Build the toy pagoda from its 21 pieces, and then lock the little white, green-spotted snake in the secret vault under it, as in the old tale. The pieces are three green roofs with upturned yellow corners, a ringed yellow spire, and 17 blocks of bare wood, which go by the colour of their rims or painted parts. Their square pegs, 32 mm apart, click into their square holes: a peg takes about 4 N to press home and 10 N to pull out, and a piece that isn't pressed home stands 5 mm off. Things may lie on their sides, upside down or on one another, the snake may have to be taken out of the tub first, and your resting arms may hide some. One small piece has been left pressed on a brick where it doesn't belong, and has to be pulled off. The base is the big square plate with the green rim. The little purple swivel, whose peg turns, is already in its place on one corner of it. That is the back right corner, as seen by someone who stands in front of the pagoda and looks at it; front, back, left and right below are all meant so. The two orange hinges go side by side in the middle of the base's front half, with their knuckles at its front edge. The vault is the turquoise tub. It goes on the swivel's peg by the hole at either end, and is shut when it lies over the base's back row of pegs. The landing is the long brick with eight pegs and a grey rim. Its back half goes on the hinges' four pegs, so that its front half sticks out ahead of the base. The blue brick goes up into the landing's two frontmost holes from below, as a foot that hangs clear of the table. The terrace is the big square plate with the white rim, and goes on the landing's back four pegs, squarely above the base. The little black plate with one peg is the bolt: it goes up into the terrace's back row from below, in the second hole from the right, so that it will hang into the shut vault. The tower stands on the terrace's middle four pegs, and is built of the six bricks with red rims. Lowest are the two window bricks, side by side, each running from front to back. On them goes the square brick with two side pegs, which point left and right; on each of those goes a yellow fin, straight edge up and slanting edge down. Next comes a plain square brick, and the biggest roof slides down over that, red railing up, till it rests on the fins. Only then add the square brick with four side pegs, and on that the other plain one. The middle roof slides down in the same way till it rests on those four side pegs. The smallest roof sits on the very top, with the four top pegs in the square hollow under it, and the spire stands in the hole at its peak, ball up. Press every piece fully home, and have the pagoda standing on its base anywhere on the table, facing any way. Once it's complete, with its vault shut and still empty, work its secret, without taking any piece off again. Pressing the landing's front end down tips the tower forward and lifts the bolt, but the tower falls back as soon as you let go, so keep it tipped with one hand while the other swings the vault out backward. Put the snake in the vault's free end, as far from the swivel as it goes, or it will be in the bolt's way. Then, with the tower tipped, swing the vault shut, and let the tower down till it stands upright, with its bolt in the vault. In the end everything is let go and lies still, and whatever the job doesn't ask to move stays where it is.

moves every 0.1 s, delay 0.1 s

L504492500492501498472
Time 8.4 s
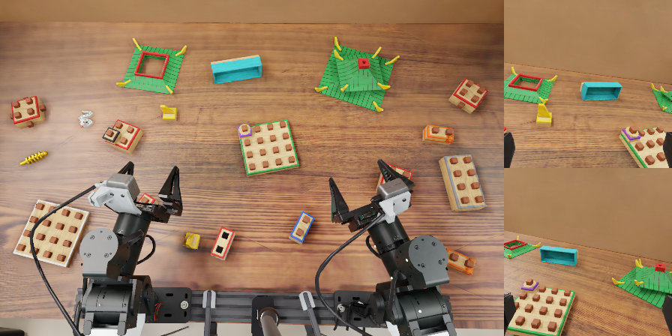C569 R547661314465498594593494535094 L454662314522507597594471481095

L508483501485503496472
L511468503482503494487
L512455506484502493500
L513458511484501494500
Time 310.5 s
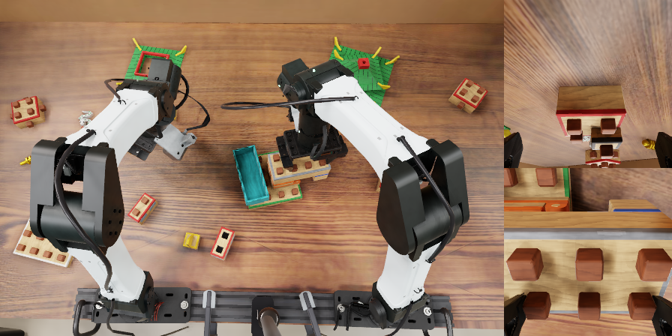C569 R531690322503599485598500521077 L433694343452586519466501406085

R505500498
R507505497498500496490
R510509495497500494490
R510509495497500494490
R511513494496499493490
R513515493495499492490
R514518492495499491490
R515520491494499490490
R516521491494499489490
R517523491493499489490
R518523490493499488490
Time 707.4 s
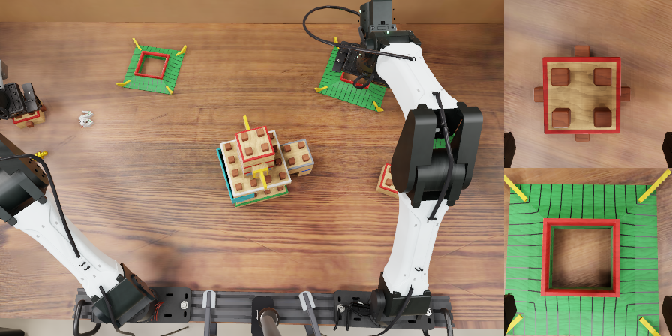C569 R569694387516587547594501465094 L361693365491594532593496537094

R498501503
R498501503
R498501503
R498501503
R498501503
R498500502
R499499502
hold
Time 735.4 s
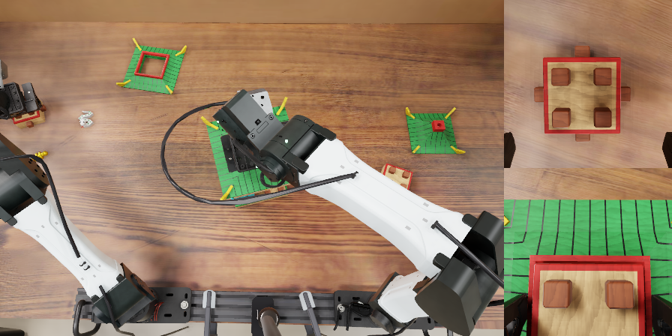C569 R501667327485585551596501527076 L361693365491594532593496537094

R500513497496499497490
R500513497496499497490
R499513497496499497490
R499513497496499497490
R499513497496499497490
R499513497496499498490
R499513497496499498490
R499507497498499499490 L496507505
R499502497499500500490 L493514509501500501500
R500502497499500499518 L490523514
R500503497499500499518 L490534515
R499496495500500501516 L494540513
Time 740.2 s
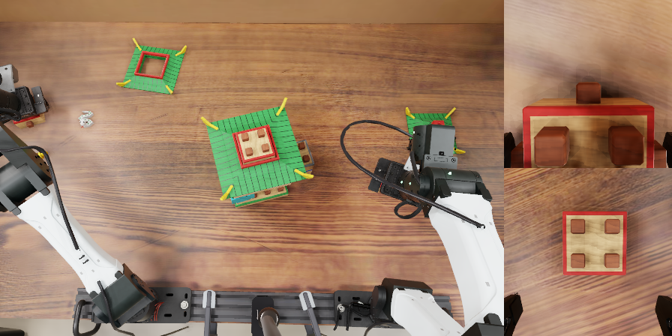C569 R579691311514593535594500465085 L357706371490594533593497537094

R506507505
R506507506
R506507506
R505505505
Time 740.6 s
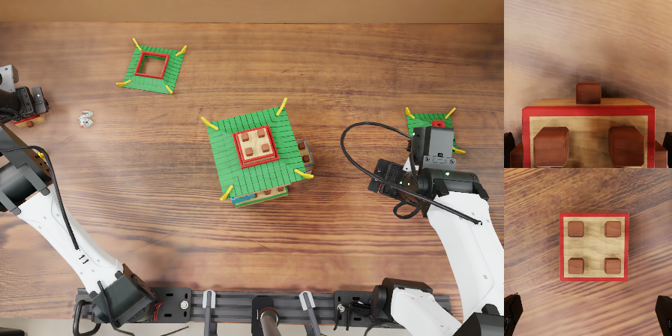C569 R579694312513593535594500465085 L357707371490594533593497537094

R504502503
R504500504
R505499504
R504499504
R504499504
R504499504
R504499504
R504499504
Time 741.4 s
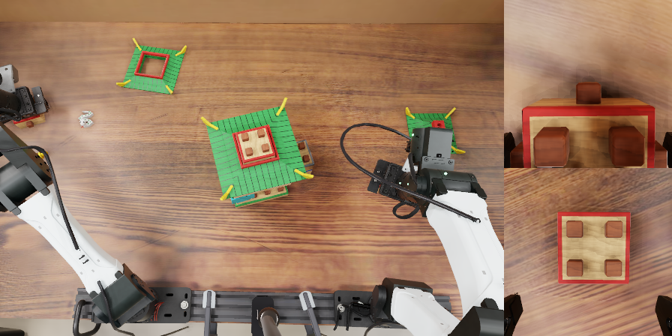C569 R579695312513593535594500465085 L357707371490594533593497537094

R504499503
R502499502
R501499501
R501499501
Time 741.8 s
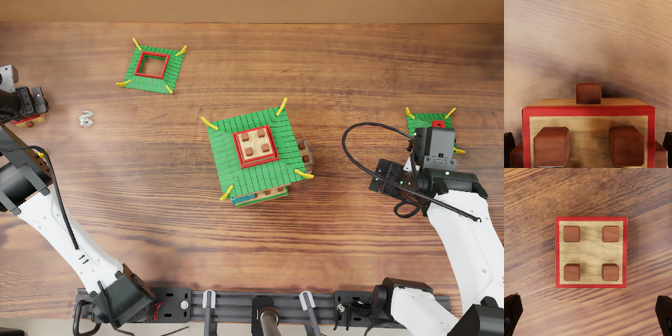C569 R580695312514593535593500465085 L357707371490594533593497537094

R501499501
R501499501
R501499501
R501499501
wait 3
L500500500500500501460
L500500500500500501460
L501501499499500500460
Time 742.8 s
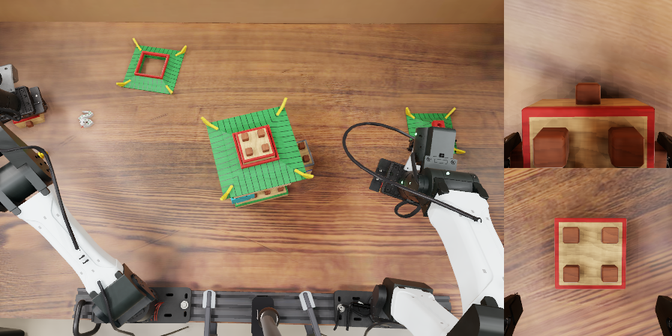C569 R580695313514593535594500465085 L357706371489594534593497537085

L502501498499500500460
L502501499500500500460
L502501499
L503501499
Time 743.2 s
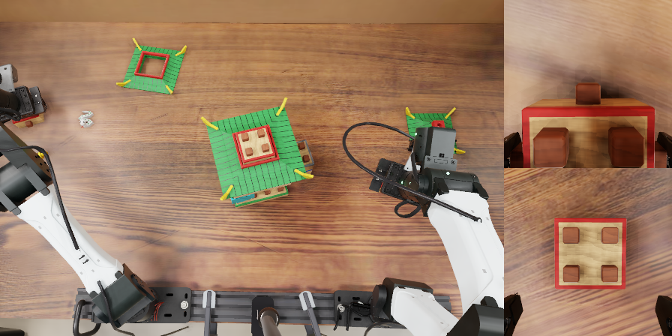C569 R580695313514593535594500465085 L357706372489593534593498537085

L504502497
L504502497
L504502497
L504502497
L504502497
L504502497
L504502497
L504502497
L504502497
L504502497
L504502497
L504502497
L504502497
L504487497
L504472497
L516457506499503500490
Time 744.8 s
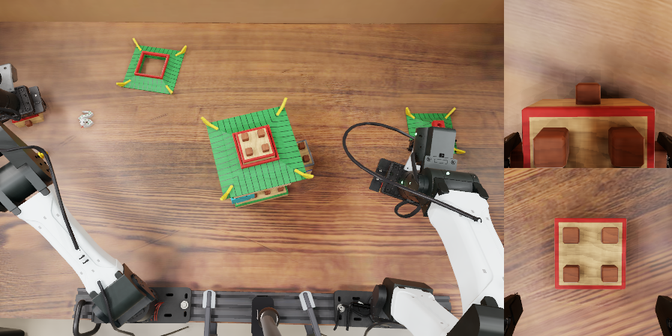C569 R580695313514593535594500465085 L357706371490594533593497537085

L524443519502507503490
L532445527504510505490
L538453528505512505490
L538458523504512505490
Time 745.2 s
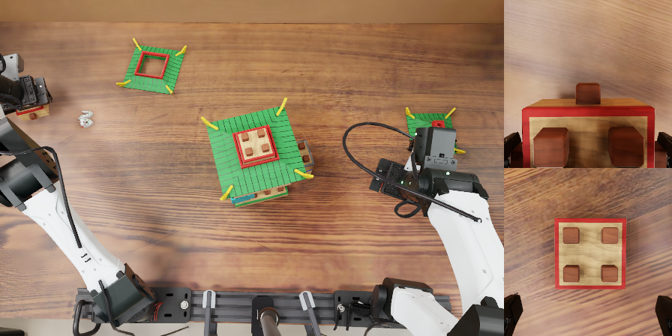C569 R580695313514592536594500465085 L366699373494596529595497532085

L526459516504509505490
L527457512504509505490
L529457513504510505490
L535455514504512505490
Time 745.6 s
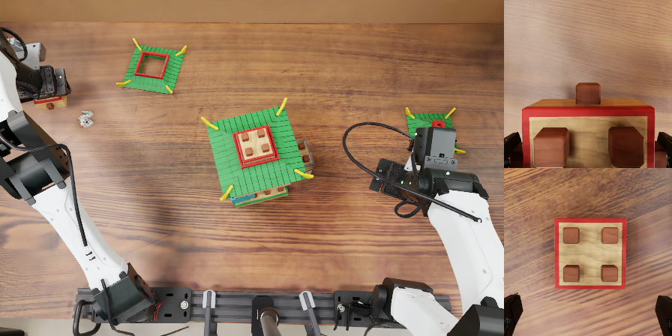C569 R580695313514592536594500465085 L378696378496596528597497523085

L530458512505510505490
L531458512506511505490
L533458508505511504490
L538461507504512504490
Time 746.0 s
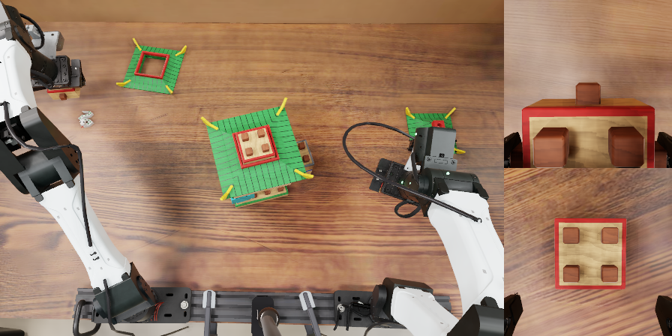C569 R580695313514592536594500465085 L388690381497596529599499513085

L533467505502510503490
L535469503502511503490
L536468503503511504490
L539463503504512504490
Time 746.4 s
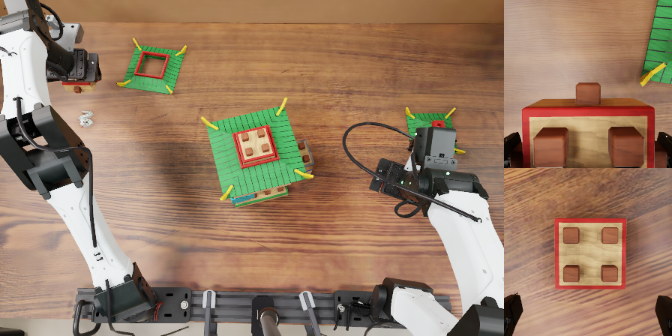C569 R580695313514592536594500465085 L400686382500596528600499503085

L533464502504511504490
L534466499503511503490
L535469496502511503490
L540468495502512503490
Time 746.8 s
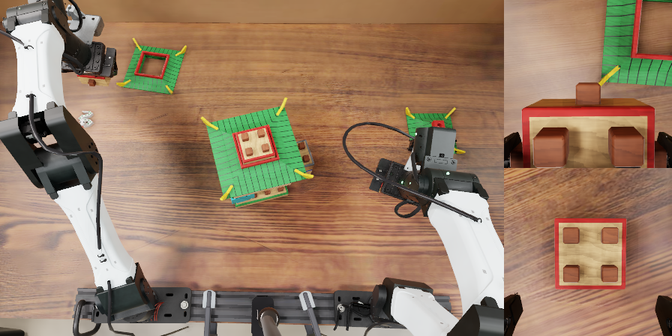C569 R580695313514592536594500465085 L411681383501596529600501493085

L534469496503511503490
L534468495503511503490
L535469492503512503490
L539469491502513503490
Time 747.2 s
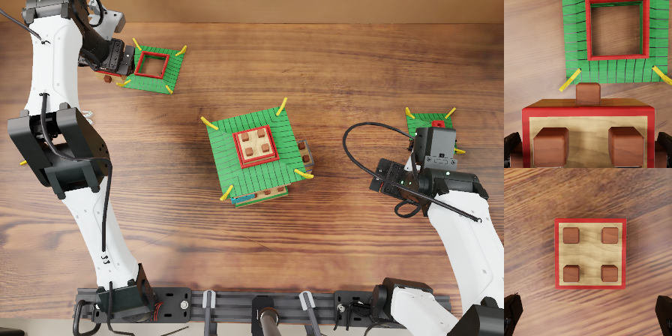C569 R580695313514592536594500465085 L423677382503596528598502483085

L533471492503511502490
L534470491503511502490
L535470489503512502490
L539469486503513503490
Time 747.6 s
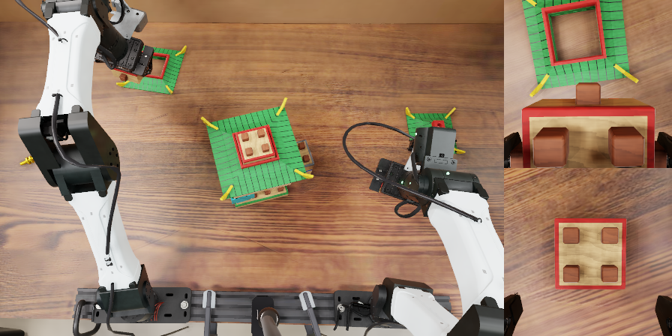C569 R580695313514592536594500465085 L435674380505596526596503472085

L533471488504511503490
L533471486503511502490
L532472483502512502490
L536472481502513503490
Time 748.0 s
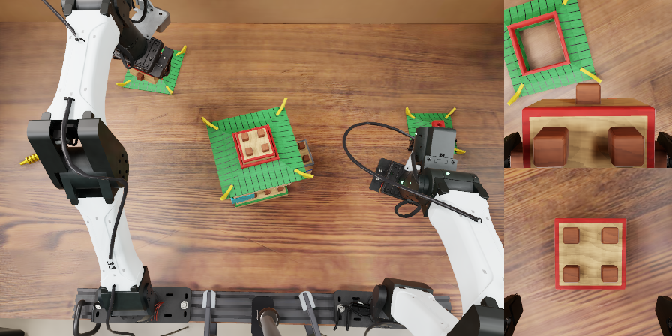C569 R580695313514592536594500465085 L446670376506596526592504462085

L530473485503511502490
L531473483504512502490
L531473480503512502490
L534472476503513502490
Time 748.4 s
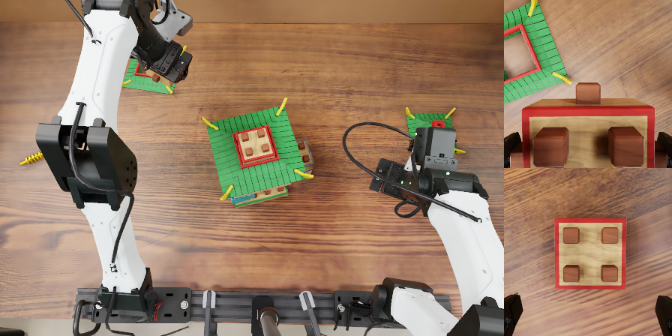C569 R580695313514592536594500465085 L457666372508597524588505452085

L529474480503512502490
L528474478503512502490
L528475476503512502490
L532474472503514502490
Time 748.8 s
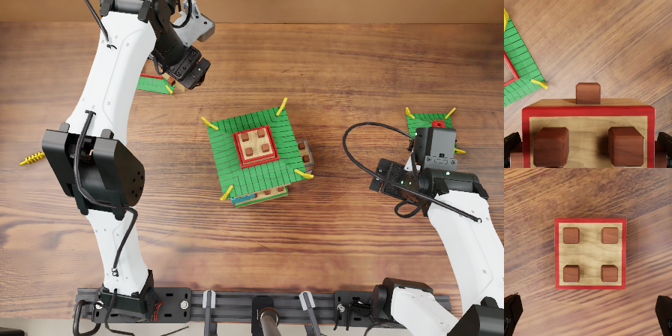C569 R580695313514592536594500465085 L467662366509597523581506442085

L527476476503512502490
L525476475503512502490
L524477472503513502490
L528477468502514502490
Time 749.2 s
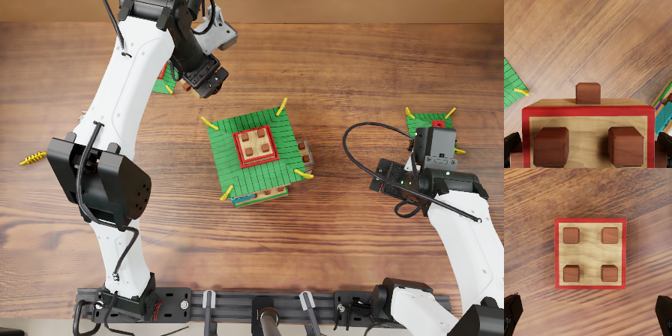C569 R580695313514592536594500465085 L477659358510597522574508433085

L523477473503512501490
L522477472503512501490
L521479468503513502490
L524478463502515502490
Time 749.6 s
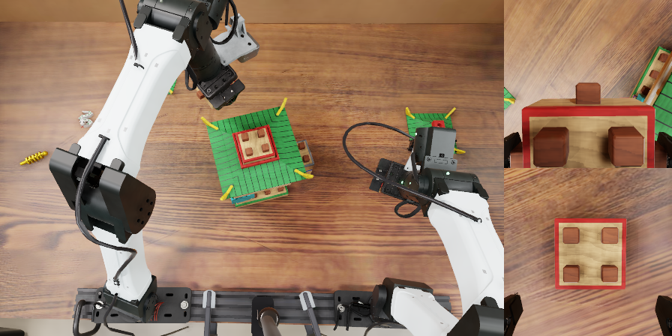C569 R580695313514592536594500465085 L485655350511597521565509425085

L520479469503513501490
L518479469503513501490
L517480466503514502490
L520480461502515502490
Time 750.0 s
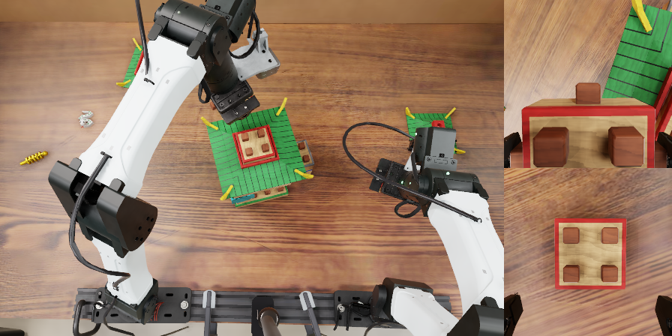C569 R580695313514592536594500465085 L492652341512597520555510417085

L515481468503513501490
L512482468503513501490
L509484467502512501490
L509485466502513501490
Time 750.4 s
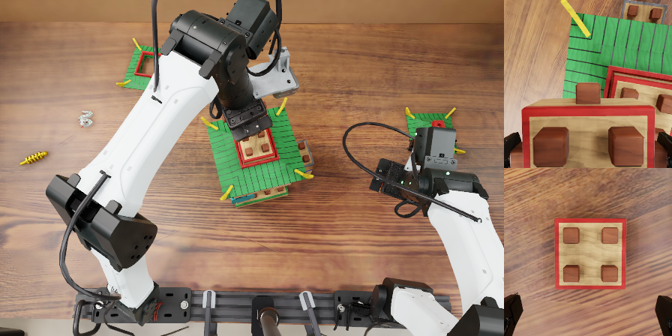C569 R580695313514592536594500465085 L498648331513597518543511410085

L508485470503512501490
L504487476503509501490
L500494482502506500490
L497500487502504500490
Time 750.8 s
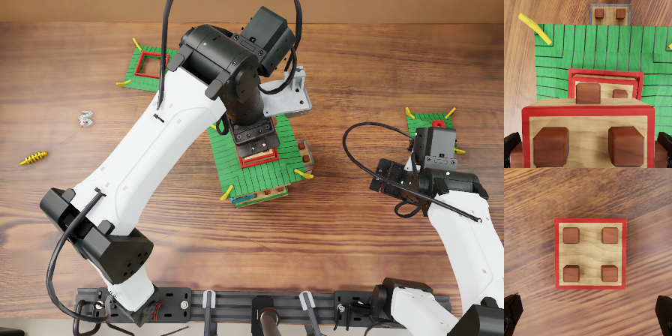C569 R580695313514592536594500465085 L502647323514597518534512407085

L497502491502504500490
L498500491502504500490
L499499491502504499490
L499498492503504499490
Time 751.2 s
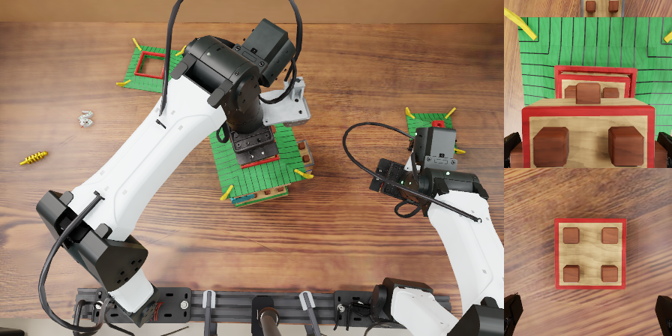C569 R580695313514592536594500465085 L501650321513598516532511406085

L498498492503504499490
L498496492503503499490
L498494493503503499490
L498491494503503499490
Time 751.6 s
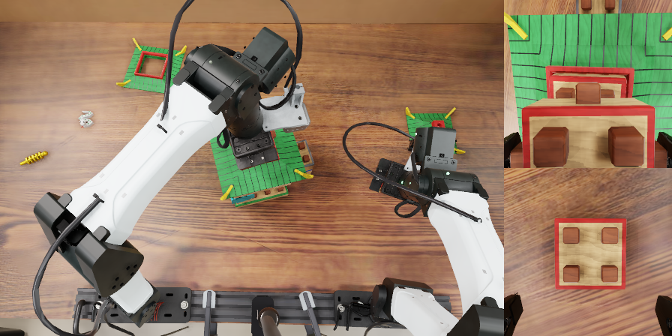C569 R580695313514592536594500465085 L501652320513598516531512406085

L498491495503503499490
L498491495503502499490
L498491495503502499490
L498491495503502498490
L498490495502502498490
L498490495502502499490
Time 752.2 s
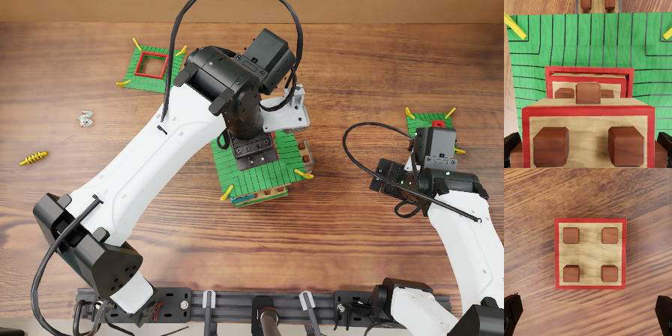C569 R580695313514592536594500465085 L501653320513598517531512406085

L499490495502503499490
L498490495502502498490
L499490495502502498490
L498490495502502499490
L498490495502502499490
L498490495503502499490
L499490495502502498490
L498490495502502498490
L498490495502502498490
L498490495502502499490
L498490495502502499490
L498490495503502499490
L499490495502502498490
L498490495502502498490
L498490495502502498490
L498490495502502499490
L498490495502502499490
L498490495503502499490
L499490495502502498490
L498490495502502498490
L498490495502502498490
L498490495502502499490
L503492497503503499490
L507493499503503499490
L509494500503503498490
L510495502503503498490
L508496503503502499490
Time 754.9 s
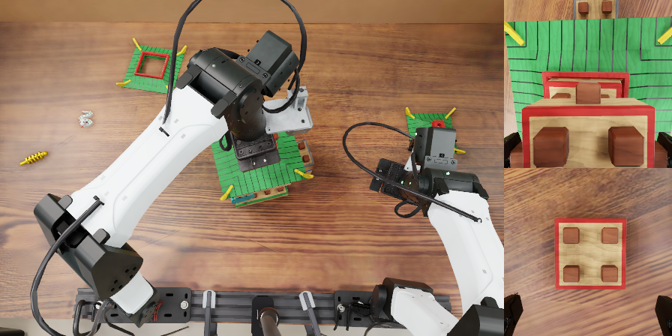C569 R580695313514592536594500465085 L503652319514597518530513405085

L507499503502502499490
L505502504
L503504503
L501505501
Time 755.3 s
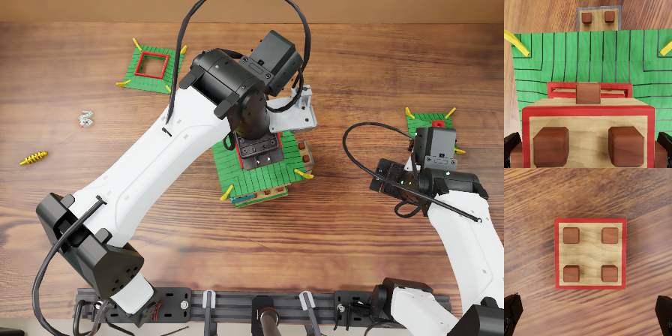C569 R580695313514592536594500465085 L505652321515597520529515406085

L500505499
L500503499
L500502499
L500502499
L500502499
L500502499
L500502499
L500502499
L500502499
L500502499
L500502499
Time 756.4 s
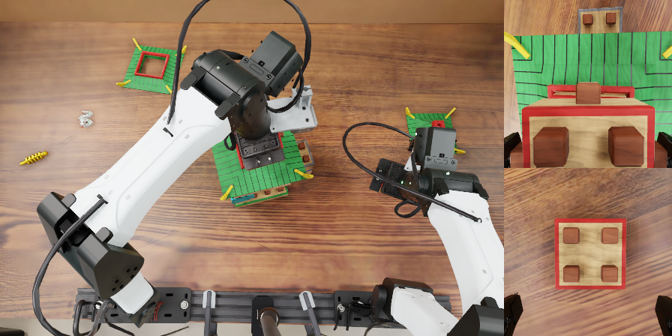C569 R580695313514592536594500465085 L505653321515597520529515405085

hold
hold
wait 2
L500501500
L500503500
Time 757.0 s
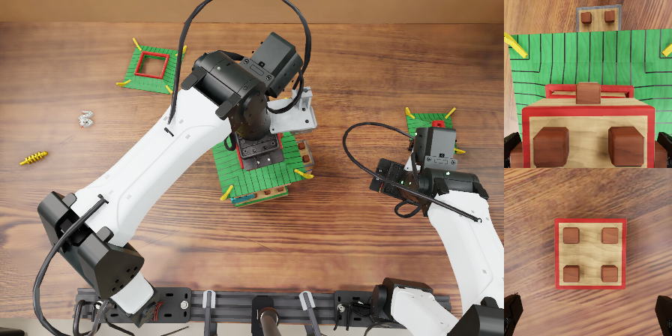C569 R580695313514592536594500465085 L505654321515597519529514405085

L499504500
L499503500501500499490
hold
hold
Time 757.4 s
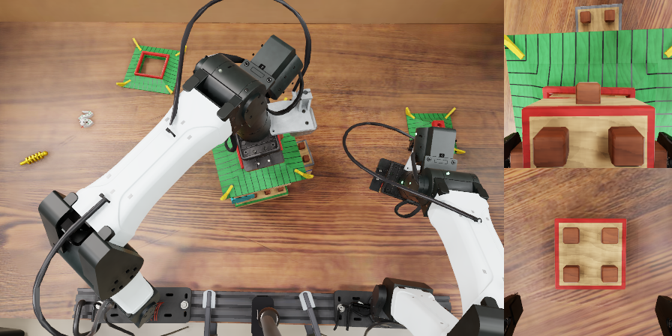C569 R580695313514592536594500465085 L505655321515597519528515405085

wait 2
L497500501
L496500501
L495500502
L494499502
L494499502
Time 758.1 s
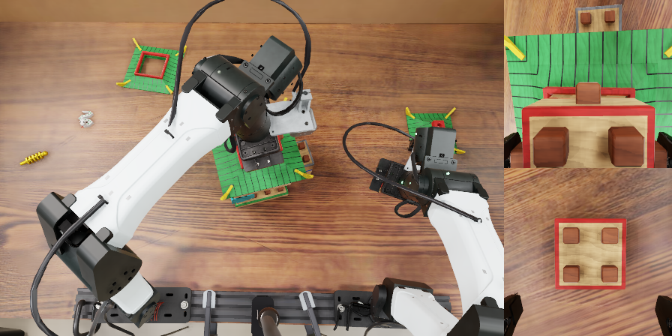C569 R580695313514592536594500465085 L505655321516597520528515405085

L493499503
L493499503
L492498503501498500490
L492498503
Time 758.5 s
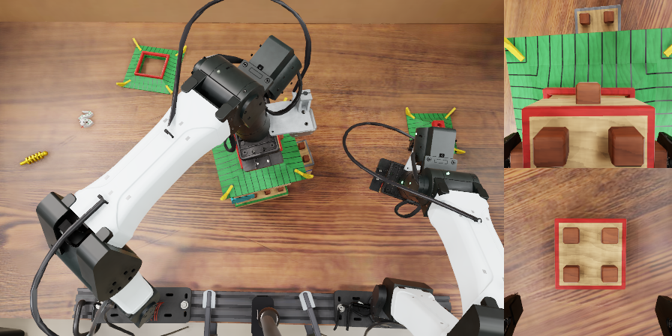C569 R580695313514592536594500465085 L505655321516597520527515405085

L492498503
L493498503
L492498503
L492498503
L493498503
L493498503
L493498503
L492498503
L492498503
L493498503
L493498503
L493498503
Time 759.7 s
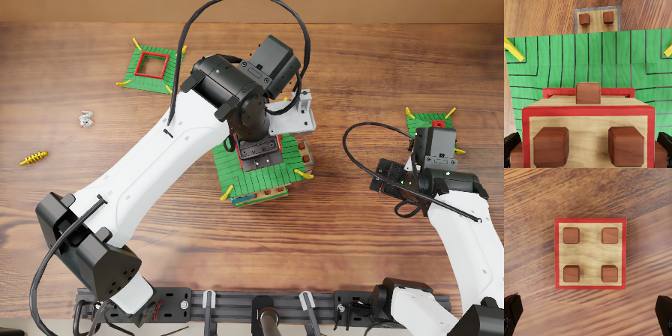C569 R580695313514592536594500465085 L505655321517597519527514405085

L493498503
L493498503
L493498503
L494499502
L495499502
L495499501
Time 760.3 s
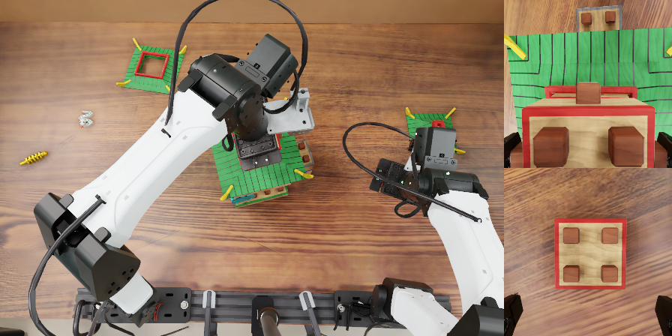C569 R580695313514592536594500465085 L504655321517597519528514405085

L495499501
L495499501
L495499501
L495499502
L495499501
L496499501
L498499500
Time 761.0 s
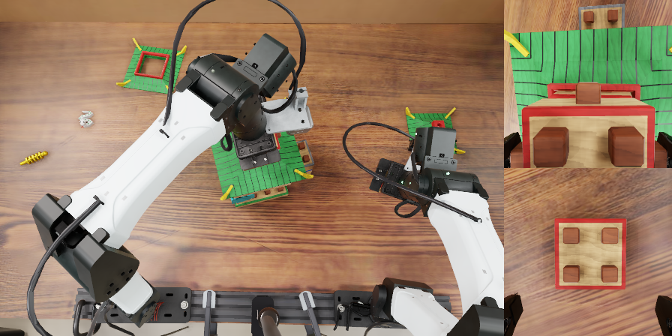C569 R580695313514592536594500465085 L503655322517597520528515405085

hold
L500498500
L500498500
L499500500499500498490
L499501500497500495490
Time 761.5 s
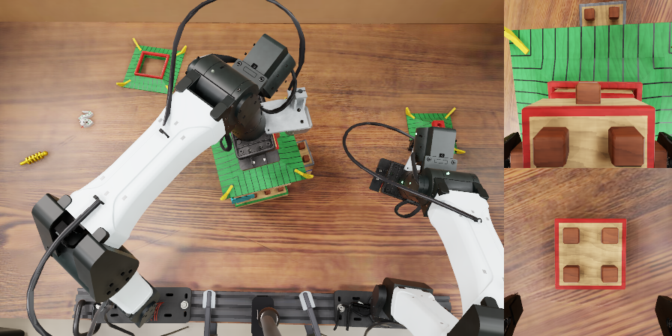C569 R580695313514592536594500465085 L503655322516597520528515405085

L498501500495500492490
L498502500495500491490
L499502500495501491490
L499503499494501491490
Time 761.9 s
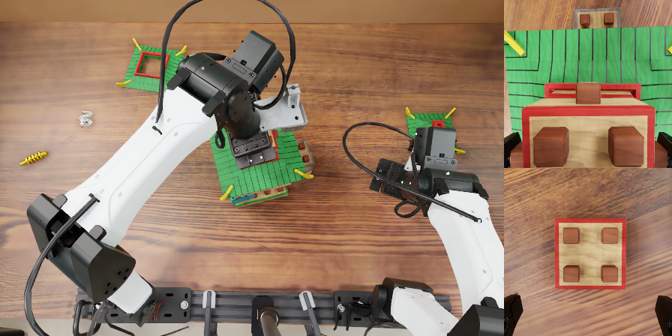C569 R580695313514592536594500465085 L503656322524596515530508405085

L498503499494500492490
L498503499495500492490
L498504499496500495490
L498504498496500497490
